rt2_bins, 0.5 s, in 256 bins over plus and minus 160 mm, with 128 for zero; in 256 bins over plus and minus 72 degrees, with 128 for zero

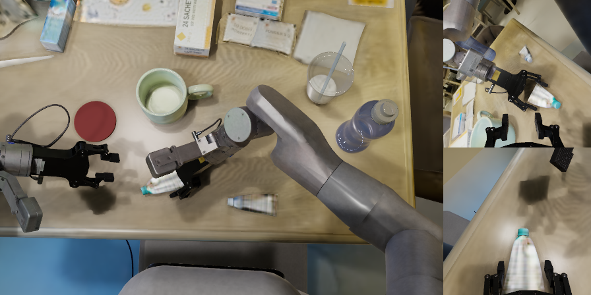R 283 109 17, -30 61 -73, 90 44 0, 59. L 285 214 131, 1 -90 -43, -67 31 -67, 39. Camera 132 1 1109, 20 0 -98, 2 -100 0

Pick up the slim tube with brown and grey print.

0 128 128 128 128 128 128 25 128 128 128 128 128 128 109
